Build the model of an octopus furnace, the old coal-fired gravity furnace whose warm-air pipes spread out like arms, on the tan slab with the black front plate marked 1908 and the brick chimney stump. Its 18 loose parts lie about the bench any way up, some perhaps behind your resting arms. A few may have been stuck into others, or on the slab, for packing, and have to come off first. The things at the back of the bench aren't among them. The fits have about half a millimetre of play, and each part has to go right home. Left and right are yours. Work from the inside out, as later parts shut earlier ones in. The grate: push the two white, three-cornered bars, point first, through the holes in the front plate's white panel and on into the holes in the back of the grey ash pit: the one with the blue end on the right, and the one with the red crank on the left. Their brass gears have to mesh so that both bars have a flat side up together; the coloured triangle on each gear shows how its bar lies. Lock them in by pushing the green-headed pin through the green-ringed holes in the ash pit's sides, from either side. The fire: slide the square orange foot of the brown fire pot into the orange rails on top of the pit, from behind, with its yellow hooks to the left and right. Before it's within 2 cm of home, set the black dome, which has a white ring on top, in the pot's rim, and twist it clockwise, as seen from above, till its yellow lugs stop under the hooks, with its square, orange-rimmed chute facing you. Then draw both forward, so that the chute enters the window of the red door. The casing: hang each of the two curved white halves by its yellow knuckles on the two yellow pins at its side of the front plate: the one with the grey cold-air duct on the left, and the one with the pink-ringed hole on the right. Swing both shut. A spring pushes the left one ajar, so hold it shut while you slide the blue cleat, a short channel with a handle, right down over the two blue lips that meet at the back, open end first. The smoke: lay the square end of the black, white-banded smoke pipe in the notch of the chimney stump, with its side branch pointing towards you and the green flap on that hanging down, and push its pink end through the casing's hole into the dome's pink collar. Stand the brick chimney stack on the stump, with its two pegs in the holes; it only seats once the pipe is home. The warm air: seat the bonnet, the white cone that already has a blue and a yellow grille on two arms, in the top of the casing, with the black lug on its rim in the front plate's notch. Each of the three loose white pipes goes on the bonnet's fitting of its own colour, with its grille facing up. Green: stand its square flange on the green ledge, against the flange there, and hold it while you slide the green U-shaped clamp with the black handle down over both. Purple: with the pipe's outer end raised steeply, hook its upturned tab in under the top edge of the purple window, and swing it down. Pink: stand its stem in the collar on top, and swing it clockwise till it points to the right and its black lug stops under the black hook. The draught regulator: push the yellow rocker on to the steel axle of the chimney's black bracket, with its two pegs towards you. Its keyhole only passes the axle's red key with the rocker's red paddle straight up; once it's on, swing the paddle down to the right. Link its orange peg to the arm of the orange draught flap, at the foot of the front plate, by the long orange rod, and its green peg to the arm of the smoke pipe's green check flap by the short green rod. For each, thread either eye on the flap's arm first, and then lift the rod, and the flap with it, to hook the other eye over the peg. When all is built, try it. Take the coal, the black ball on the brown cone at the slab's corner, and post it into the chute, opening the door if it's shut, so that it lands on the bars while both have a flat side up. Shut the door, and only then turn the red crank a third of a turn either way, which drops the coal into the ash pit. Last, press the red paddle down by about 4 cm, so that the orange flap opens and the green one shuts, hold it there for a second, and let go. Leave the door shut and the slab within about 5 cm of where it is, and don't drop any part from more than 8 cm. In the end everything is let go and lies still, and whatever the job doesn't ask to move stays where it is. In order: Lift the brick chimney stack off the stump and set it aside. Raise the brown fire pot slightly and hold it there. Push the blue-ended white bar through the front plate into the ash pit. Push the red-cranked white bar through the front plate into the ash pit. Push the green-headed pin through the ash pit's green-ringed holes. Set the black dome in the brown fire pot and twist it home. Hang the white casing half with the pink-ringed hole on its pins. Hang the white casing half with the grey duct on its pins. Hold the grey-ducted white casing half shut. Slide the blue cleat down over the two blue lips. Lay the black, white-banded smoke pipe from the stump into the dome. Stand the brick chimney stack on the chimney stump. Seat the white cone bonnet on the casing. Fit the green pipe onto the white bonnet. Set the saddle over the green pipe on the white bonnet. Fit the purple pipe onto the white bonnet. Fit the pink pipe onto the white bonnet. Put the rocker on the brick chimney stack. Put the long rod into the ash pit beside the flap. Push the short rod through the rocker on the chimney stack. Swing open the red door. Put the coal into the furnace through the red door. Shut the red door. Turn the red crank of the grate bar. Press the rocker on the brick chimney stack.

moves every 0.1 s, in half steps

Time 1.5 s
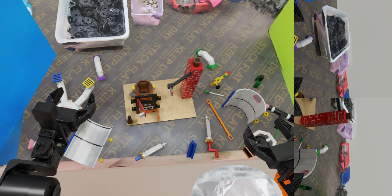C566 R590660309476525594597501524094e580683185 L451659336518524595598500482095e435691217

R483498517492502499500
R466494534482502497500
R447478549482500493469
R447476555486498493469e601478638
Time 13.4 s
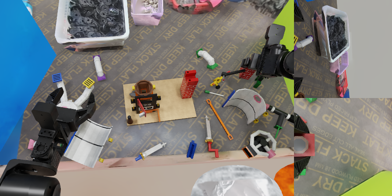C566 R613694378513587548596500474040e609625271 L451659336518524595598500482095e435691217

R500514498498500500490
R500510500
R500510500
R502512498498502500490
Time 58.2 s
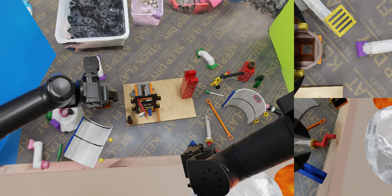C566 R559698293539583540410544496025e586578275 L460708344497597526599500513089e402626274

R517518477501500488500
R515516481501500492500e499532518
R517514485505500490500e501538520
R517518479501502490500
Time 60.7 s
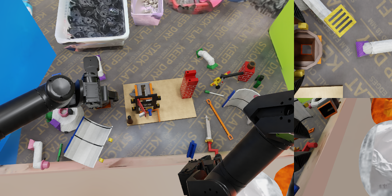C566 R567706286552573545419559499025e581594283 L460708344497597526599500513089e402626274

R519524511
R517522511
R510512505e514518501
R510510503e516518499
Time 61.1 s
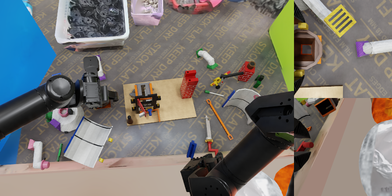C566 R570709288553572545419559499025e583597284 L460708344497597526599500513089e402626274

R508510503
R510510505
R508510505502500498500
R510510503
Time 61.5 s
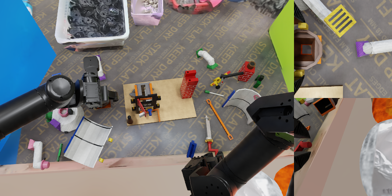C566 R571711289553572545419559500025e584598284 L460708344497597526599500513089e402626274

R510510503e514512499
R508508503e518510497
R504504502498500500475
R500502500498500500475
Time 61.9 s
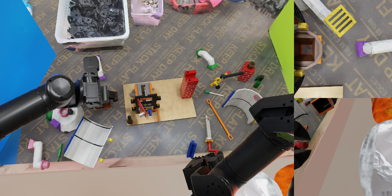C566 R572713290553572545420560499015e586600283 L460708344497597526599500513089e402626274

R500500502500500500482
R500498502502500500488
R500498502502500500488
R502500498500500500488
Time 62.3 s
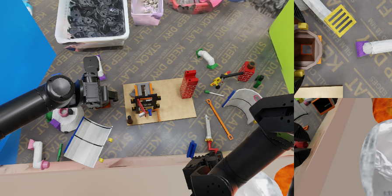C566 R572713290553572545420559500012e586600283 L460708344497597526599500513089e402626274

hold
hold
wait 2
R498476500
R498450500500500504490
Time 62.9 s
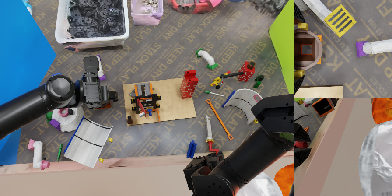C566 R572710289553572544420559499012e588597281 L460708344497597526599500513089e402626274

R486416505501498514490
R480396505500498524490
R466406508502498532490
R456426509504498536490
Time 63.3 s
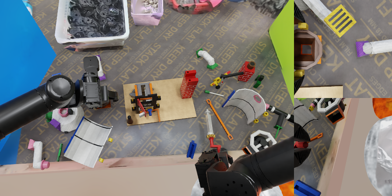C566 R569695289542580544412547498012e600581269 L460708344497597526599500513089e402626274

R450456505502498538490e583488421
R446474507500498538490e578516435
R444484506500498538490
R444484508500498538490
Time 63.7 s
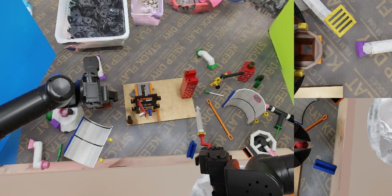C566 R557689290515589544402518496012e616582254 L460708344497597526599500513089e402626274

R446486503500498538490
R448486503500500536490
R448488503500498536490e549552457
R448488503498498538490e547560457
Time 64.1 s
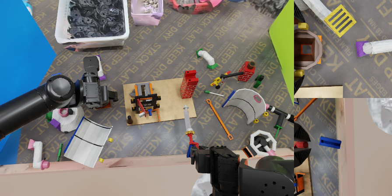C566 R547687290494590543400495495012e624588247 L460708344497597526599500513089e402626274

R446492505498500538490
R446494505500500538490
R448498503500498538490e524554474
R450502501498498536490
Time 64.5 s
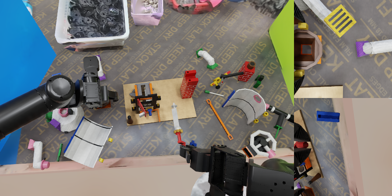C566 R534686290465584542407465493012e630599240 L460708344497597526599500513089e402626274

R450502501498500536490
R448500503498500536490
R450502503496498536490
R450502503498498536490e504536504
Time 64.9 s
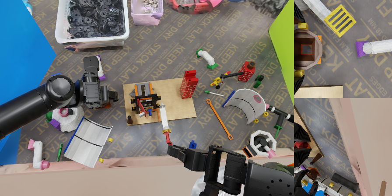C566 R525686290446574540418444493012e632604240 L460708344497597526599500513089e402626274

R454520503500500536490e499540514
R458536501498500538490
R468560498496498528490
R476570500497498520490
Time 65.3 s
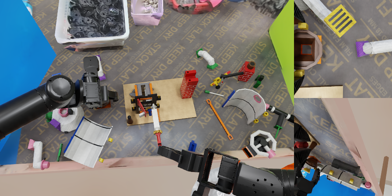C566 R516691291429558540434425492012e630611246 L460708344497597526599500513089e402626274

R478568497497498516490
R486544497499500510490
R482532499
R476524502
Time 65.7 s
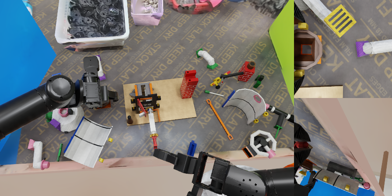C566 R512702291425553540440420493012e625617255 L460708344497597526599500513089e402626274

R476524500
R480518501500498502490e487524517
R484514501e489522511
R486512503
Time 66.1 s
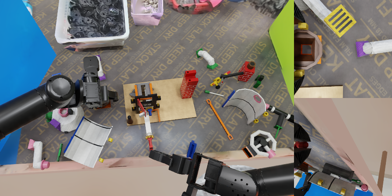C566 R508706290424553539441420493012e621622259 L460708344497597526599500513089e402626274

R488510503
R490506503500500502490
R490506503
R490506503
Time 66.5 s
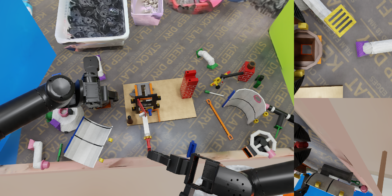C566 R507708290424553539441420493012e620624261 L460708344497597526599500513089e402626274

R490506503
R492502502
R496498502
R498496502
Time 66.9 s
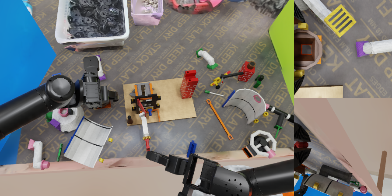C566 R506709290424552539441420493012e619625262 L460708344497597526599500513089e402626274

R498496504
R498496504
R498496502
R498498502
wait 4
R500502504502500502490
R499504508
R501504510
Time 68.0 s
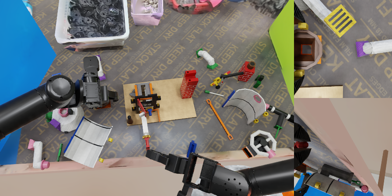C566 R505709292424551539442419492012e618625262 L460708344497597526599500513089e402626274

R500502506
hold
R498500504
R497500508
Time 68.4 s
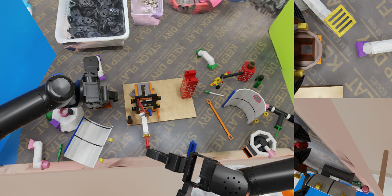C566 R505710293424551539442419492012e618625263 L460708344497597526599500513089e402626274

R497500512
R499498510
R499498510
R499498510
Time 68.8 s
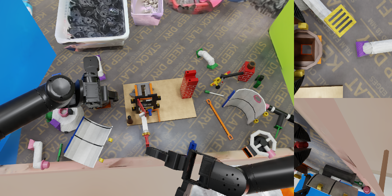C566 R505710294424551539442419492012e618625263 L460708344497597526599500513089e402626274

R499498514
R499498510
R499498510
R497500510
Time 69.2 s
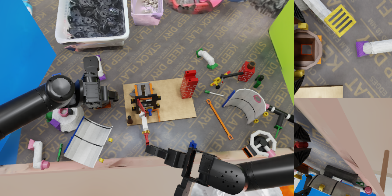C566 R505710296423551539442419492012e617624264 L460708344497597526599500513089e402626274

R497498514
R499498512
R499498512
R499500510
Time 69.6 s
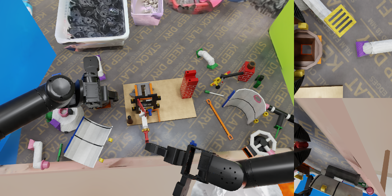C566 R505710298424551539442419492012e616624265 L460708344497597526599500513089e402626274

R499498514
R499498510
R497498510
R499498510
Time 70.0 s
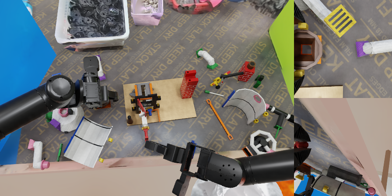C566 R504710300424551539442419492012e616624265 L460708344497597526599500513089e402626274

R499498512
R499498512
R497498512
R497498512
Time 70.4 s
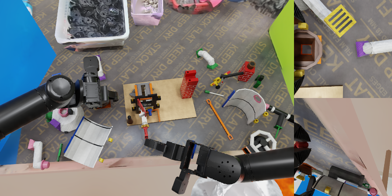C566 R504710302424551539442419492012e615624266 L460708344497597526599500513089e402626274

R499498512
R499498510
R499498510
R499498512
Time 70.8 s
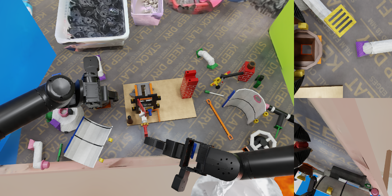C566 R504710304424551539442419492012e615623267 L460708344497597526599500513089e402626274

R499498514
R499498510
R497498510e500506498
R497500512e500506498
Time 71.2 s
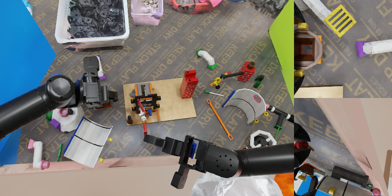C566 R503709306423551539442419492012e614623267 L460708344497597526599500513089e402626274

R501500514
R501500508
R499500508
R497500510
